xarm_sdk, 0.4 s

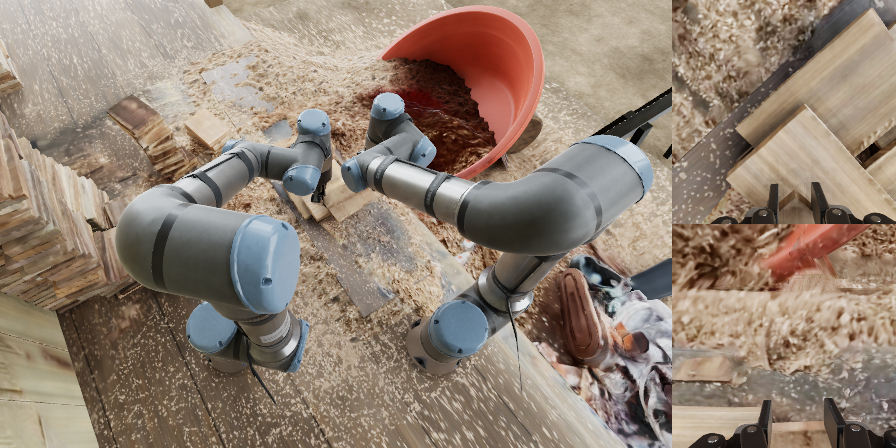R 466 -107 73, -1 3 -100, -80 -59 0, 41. L 407 46 74, -1 -4 -100, 99 -15 -1, 27. Camera -181 16 984, 48 -2 -88, 1 -100 2
right.set_servo_cartesian([466.0, -106.7, 72.9, -179.8, 1.6, -53.6])
right.set_gripper_position(399)
left.set_servo_cartesian([406.8, 46.4, 74.0, -179.7, 2.6, 81.5])
left.set_gripper_position(265)

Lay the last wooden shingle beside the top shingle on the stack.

right.set_servo_cartesian([488.8, -80.0, 72.0, -179.9, 2.2, -54.1])
left.set_servo_cartesian([433.7, 69.7, 75.0, -180.2, 3.2, 80.7])
left.set_gripper_position(0)
